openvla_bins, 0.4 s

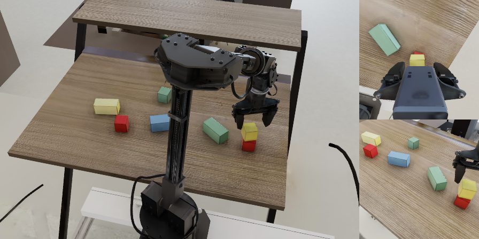R 162 4 808, 1 70 72, 99 -11 10, 51. Camera 646, 0 -71 -70

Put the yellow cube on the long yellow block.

131 137 139 129 129 128 255
